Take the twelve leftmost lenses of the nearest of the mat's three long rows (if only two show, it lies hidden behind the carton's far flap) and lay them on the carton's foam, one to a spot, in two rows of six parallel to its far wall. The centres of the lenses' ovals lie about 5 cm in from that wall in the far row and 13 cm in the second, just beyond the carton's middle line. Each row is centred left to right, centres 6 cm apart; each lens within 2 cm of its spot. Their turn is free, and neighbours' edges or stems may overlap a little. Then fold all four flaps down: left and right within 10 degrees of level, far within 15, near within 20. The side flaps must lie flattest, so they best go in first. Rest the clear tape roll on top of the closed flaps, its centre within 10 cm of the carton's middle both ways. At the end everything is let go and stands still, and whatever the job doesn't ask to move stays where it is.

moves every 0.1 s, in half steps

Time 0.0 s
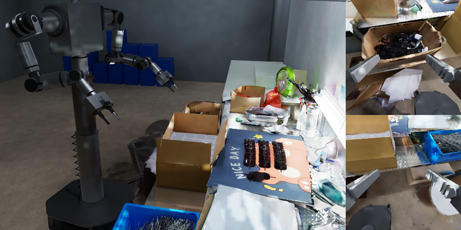C520 R434643618566569469462495408078e325607657 L511659820569567473461502408078e402609870 E500547

R487502516509520501500 B500500502
R466510529519540503500 L497504497
R461512538523546503500e511504552 L497504497
R460512540523548503500e514500544 L497504497
R460512538521548504500 L497504497
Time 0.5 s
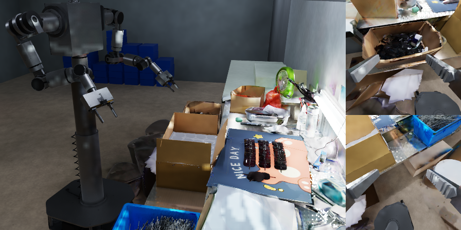C520 R427644627552576460430510429078e328607670 L511659820570566473461503408078e402609870 E500547

R460510540522548502500 L496504495
R461510542524548501500 L497502497
R460512540525548503500e520494518
R462510544523548503500e521494504
R460510538522548506500
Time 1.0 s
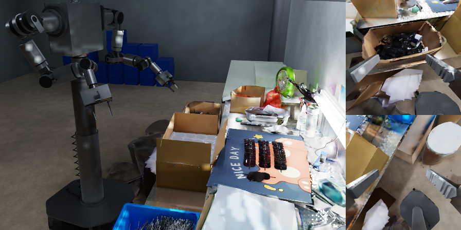C520 R417645638532585459406522472078e334606680 L511659820570566473461503408078e402609870 E500547

R461510542523548503500
R461510542523548503500
R461510542523548503495e515494505
R460508545525548503495e510498492
R458508541523546503500
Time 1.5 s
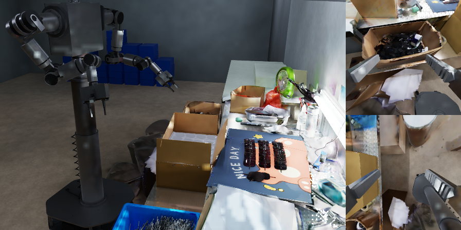C520 R408647649515593468404522517074e339604685 L511659820570566473461503408078e402609870 E500547

R461508542523548503500
R461508542523548503500
R461508542523548503500
R459510543525548503500
R459510543523548503500
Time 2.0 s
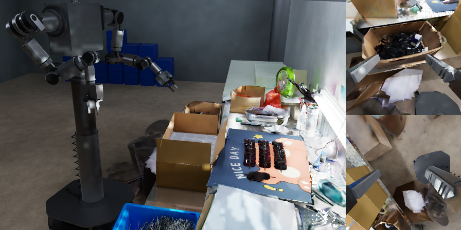C520 R397649662504599488427511567074e340603686 L511659820570566473461503408078e402609870 E500547

R461508542523546503500
R464506539522542502500
R479506522512522502500
R491504504
R495502498
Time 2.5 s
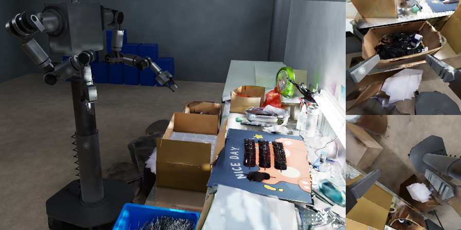C520 R392649668502600500444502583074e338604687 L511659820570566473461503408078e402609870 E500547

R495504498
R496504500
R496502500
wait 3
B505498504
B509496508
B514494511
B517493513
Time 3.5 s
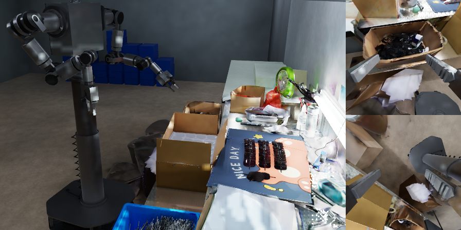C520 R395649668502600500443501582074e340604686 L512659821570566474462503407078e402609869 E500547

B518492514
B518492515
B518491515
B518491515
B518491515
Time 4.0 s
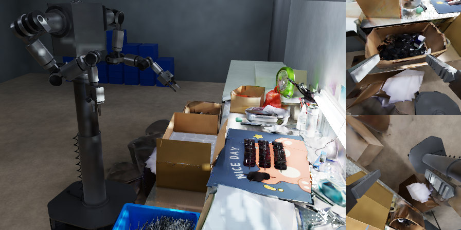C520 R402649665502600500440501580074e347604682 L514659822571566476466503406078e403609867 E500547

B519491515
B519491515
B519491515
B518491515
B518491515
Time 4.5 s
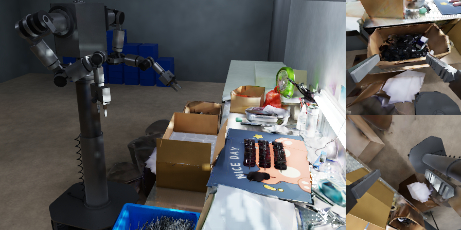C520 R410649663502600500438501578074e354604678 L517659823571566478468503405078e404609864 E500547

B518492515
B518492515
B518492515
B518491515
B518491515
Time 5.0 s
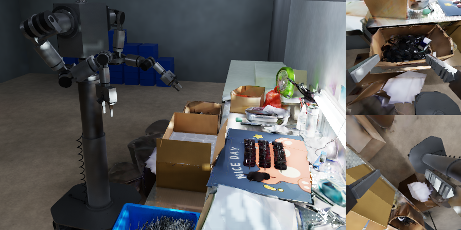C520 R419649661502600500435501576074e362604673 L519659825572566481472503404078e405609862 E500547

B518491515
B518491515
B518491514
B518491514
B518491515
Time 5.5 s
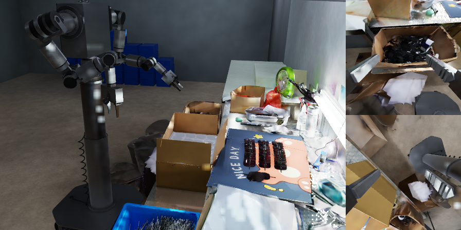C520 R427649659502600500432501574074e370604669 L522659826573566483476503403078e406609859 E500547

B518491515
B518491515
B518491515
B518491515
B518491515
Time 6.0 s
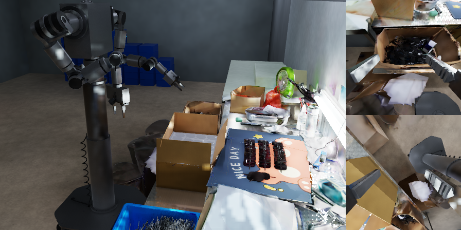C520 R435649657502600500430501571074e378604666 L524659828573566486479503402078e407609857 E500547

B518491515
B518491515
B518491515
B518492515
B518492515
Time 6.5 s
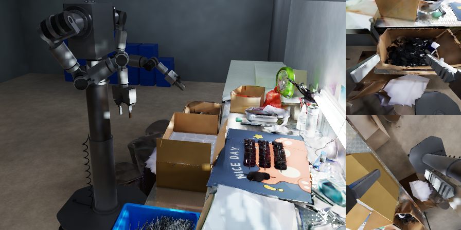C520 R443649656502600500427501569074e386604663 L526659830574566489482503402078e408609854 E500547

B518491515
B518491515
B518491515
B518491514
B518491514
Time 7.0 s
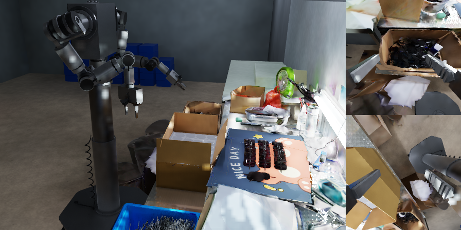C520 R451649655502600500425501566074e394604660 L528659832574566491486503401078e410609852 E500547

B518491514
B518491515
B518491515
B518491515
B518491515
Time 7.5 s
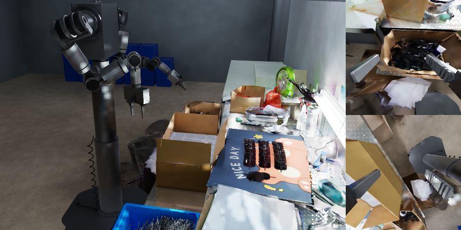C520 R460649654502600500423501563074e402604657 L530659834574566494489503401078e411609850 E500547

B518491515
B518491515
B518491515
B518491515
B518491515
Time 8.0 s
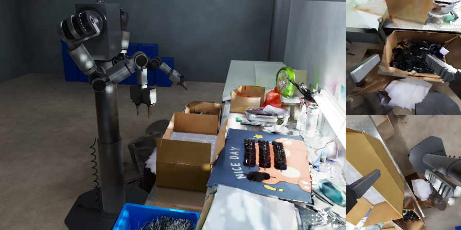C520 R468649654501600500420501561074e410604655 L532659836575566496493503400078e413609848 E500547

B518491515
B518491515
B518491515
B518491515
B518491515
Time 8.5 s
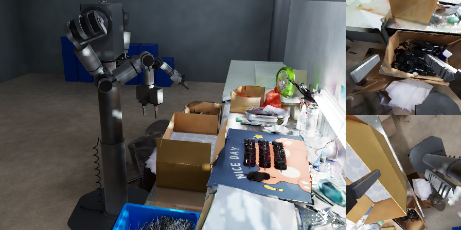C520 R477649654501600500418501558074e419604652 L534659838575566499496503400078e414609846 E500547

B517491515
B517491515
B517491515
B518491515
B518491515
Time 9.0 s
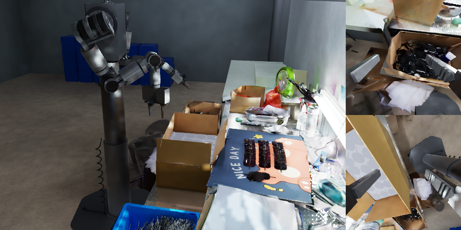C520 R485649654501600500416501555074e427604651 L536659840575566502500503400078e416609844 E500547

B518491515
B518491514
B518491514
B518492515
B518492515
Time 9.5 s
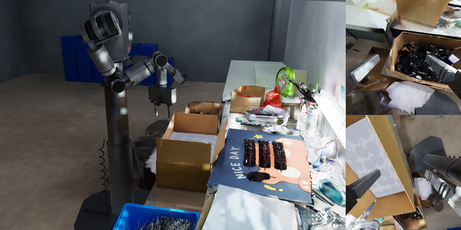C520 R493649654501600500415501552074e436604649 L538659842575566504503503400078e418609841 E500547

B518492515
B518492515
B518492515
B518492515
B518492515
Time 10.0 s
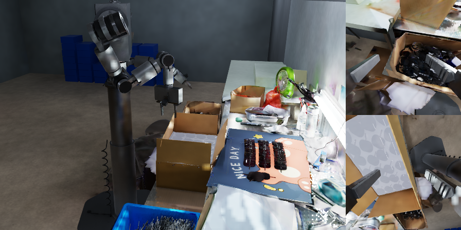C520 R501649655501600500413501549074e444604648 L540659844574566507507503400078e420609839 E500547

B518493515
B518493515
B518493515
B519494515
B519494515
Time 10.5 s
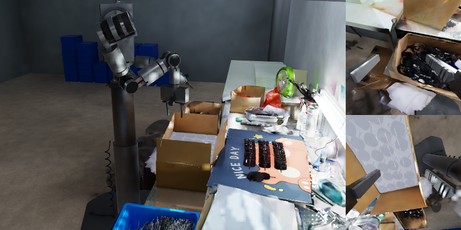C520 R510649656501600501411501546074e453604646 L541659846574566510510503401078e421609837 E500547

B519494515
B519494515
B519494514
B519494514
B519494515
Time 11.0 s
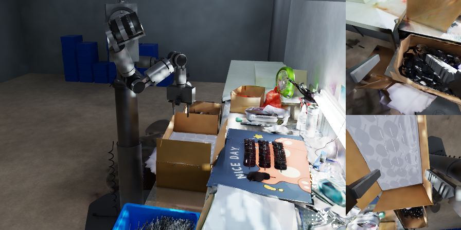C520 R518649657501600501410501543074e461604646 L543659848574566512514503401078e423609835 E500547

B519494515
B519494515
B519494515
B519493515
B519493515
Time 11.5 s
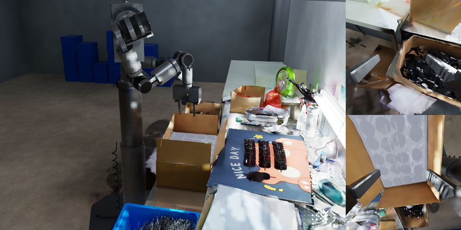C520 R526649659501600501408501539074e470604646 L544659851573566515517503402078e425609834 E500547

B519493515
B519494515
B519494515
B519494515
B519494515
